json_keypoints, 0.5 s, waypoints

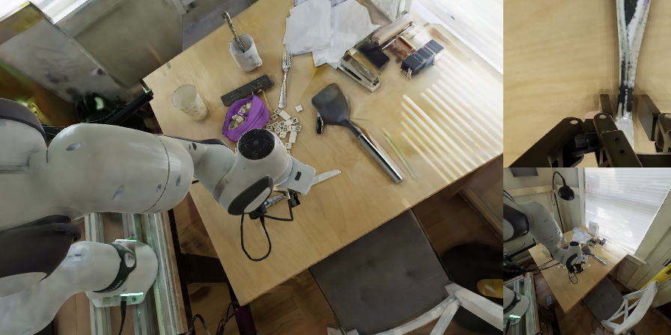R 481 73 13, 0 -1 -100, -9 100 -1, 30. Camera 552 -198 868, -17 41 -90, 92 -27 -29
{"arm": {"points": [480.3, 74.4, 132.6, 483.1, 48.6, 12.8, 478.6, 97.9, 12.4]}}

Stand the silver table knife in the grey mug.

{"arm": {"points": [476.3, 73.3, 136.2, 477.3, 63.1, 16.3, 475.6, 83.0, 16.2]}}
